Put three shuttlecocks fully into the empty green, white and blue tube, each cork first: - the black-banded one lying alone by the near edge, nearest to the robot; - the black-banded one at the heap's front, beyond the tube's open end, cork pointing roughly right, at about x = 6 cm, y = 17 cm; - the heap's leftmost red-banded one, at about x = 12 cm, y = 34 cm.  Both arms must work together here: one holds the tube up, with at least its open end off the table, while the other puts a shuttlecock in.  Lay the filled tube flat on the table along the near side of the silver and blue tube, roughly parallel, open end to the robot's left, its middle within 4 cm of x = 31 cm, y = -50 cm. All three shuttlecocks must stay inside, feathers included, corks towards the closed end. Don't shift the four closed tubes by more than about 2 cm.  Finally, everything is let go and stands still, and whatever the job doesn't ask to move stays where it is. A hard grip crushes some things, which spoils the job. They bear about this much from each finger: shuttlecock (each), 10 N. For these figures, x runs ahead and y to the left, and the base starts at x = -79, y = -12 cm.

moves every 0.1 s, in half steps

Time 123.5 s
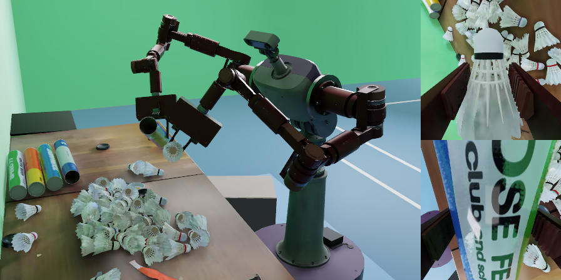C520 R448661693507585448401510504065e444584821 L466643616439579495579560485038e572636576 E500542

R479484519491516491500 L409414536485532538500
R491492509496506495500 L409414536485532536500
L409414536486534537500e481498521
L411420547485534539500e481510523
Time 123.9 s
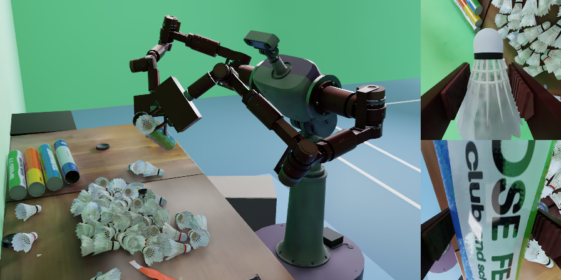C520 R446659695507584445401514508065e446586827 L445624624419558506551576459038e568634580 E500542

L413430554485534539500
L444478573489526529500
L475522588493518520500
L490530566495512511500
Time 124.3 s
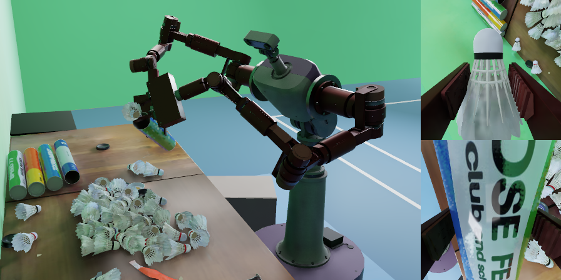C520 R446659695507584445401514508065e446586827 L435620637411543516529580447038e566639584 E500542

L496522541498506506500
L497512518
hold
hold
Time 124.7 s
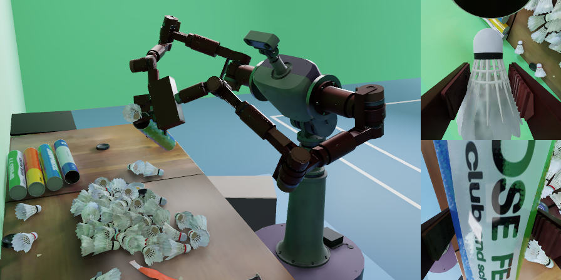C520 R446659695507584445401514508065e446586827 L434623642410541518525580446038e565642585 E500542

hold
L501506508
L503512519
L505520531
L505526535
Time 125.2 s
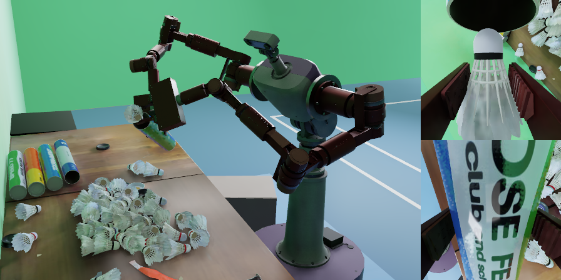C520 R446659695507584445401514508065e446586827 L435625646410540518525580446038e565644587 E500542

L504524532
L503516524
L501508513499500502540
L500502503499500502540
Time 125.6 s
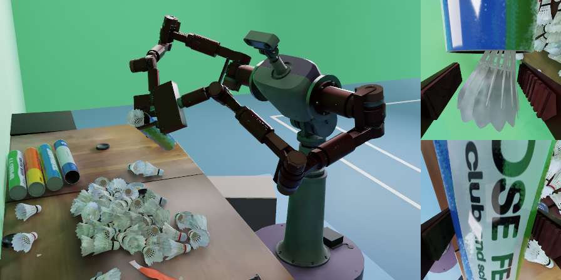C520 R446659695507584445401514508065e446586827 L435629651410540518525580445068e564646589 E500542

L501500498500500500521
hold
L504490491
L511482481
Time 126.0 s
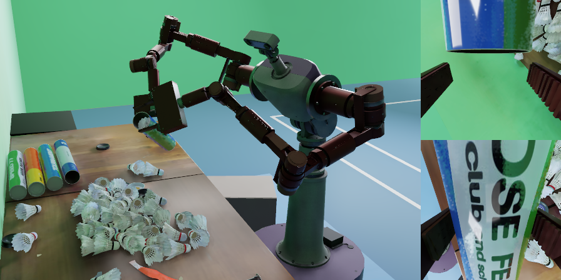C520 R446659695507584446401514508065e446586827 L436628650410540518525580445079e565646588 E500542

L523468460501500498500
L531456446501498498500
L538462429506484485500
L545474419511472471500
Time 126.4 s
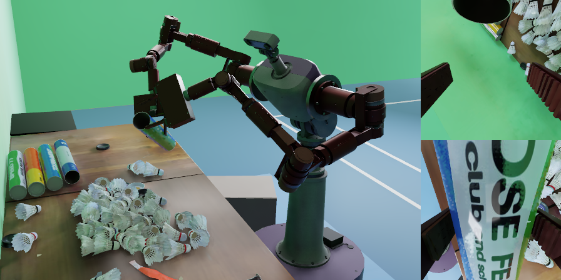C520 R446659695507584446401514508065e446586827 L443622638413548513536579450079e567640583 E500542

L543496428514466463500
L544516438516464460500
L544550455516464460483
L546578469515464462483
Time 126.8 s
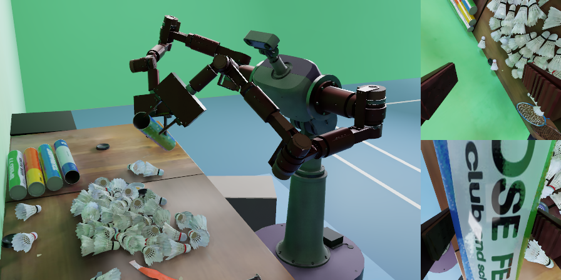C520 R446659695507584446401514508065e446586827 L453628626429571498569568475066e564631584 E500542

L548596477514464459495e482514526
L547602479516464460500e481522531
L549606483516464460500
L550606481517462458500
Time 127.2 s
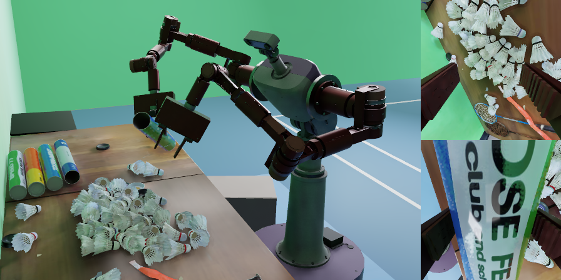C520 R446659695507584446401514508065e446586827 L463651621456589491589544505064e561635589 E500542

L548604480517462458500
L548604480516464460500
L546606483515466462500
L542610485515468462500
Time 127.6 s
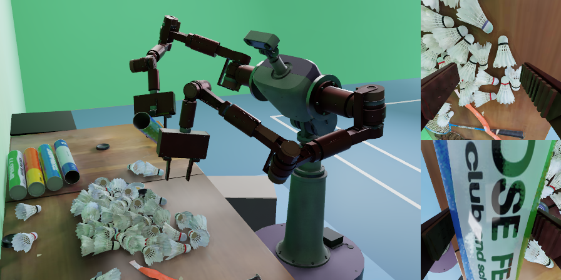C520 R446659695507584446401514508065e446586827 L473674616487599495593514534064e559640594 E500542

L526604491511476474500
L511596495506486485500
L504566501504492491500
L502538501503496495500
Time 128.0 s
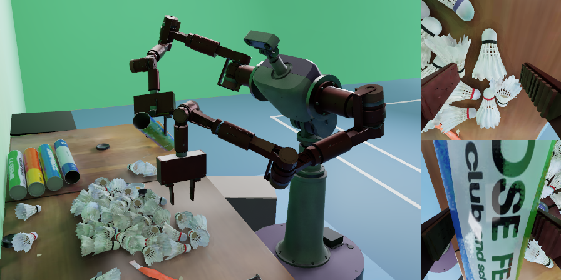C520 R446659695507584446401514508065e446586827 L476691616499600500590501544064e559646597 E500542

L500518500
L500504500
hold
hold
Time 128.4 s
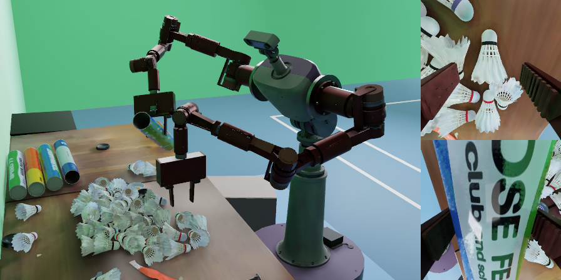C520 R446659695507584446401514508065e446586827 L476692616500600500589500545064e559647597 E500542

L499512502500500500485
L498524503499500502485
L498546503499498502495
L499566502
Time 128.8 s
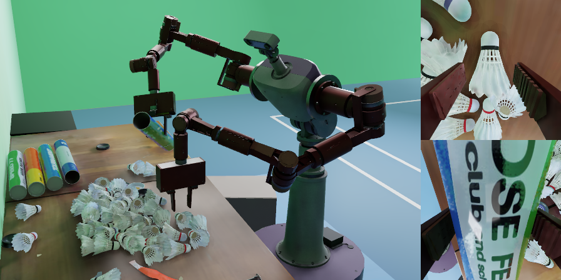C520 R446659695507584446401514508065e446586827 L475698617499600500589501545050e560650598 E500542

L502560501
L501546498
L500532500
L500524500
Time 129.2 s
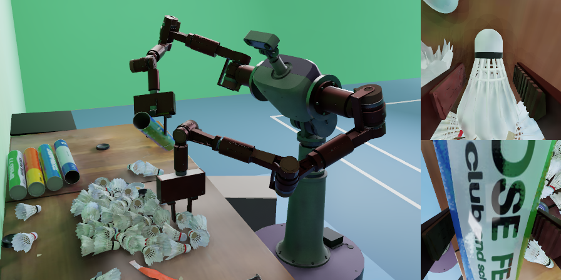C520 R446659695507584446401514508065e446586827 L475709617499600500589501545049e562655599 E500542

L500514500
hold
hold
hold
hold
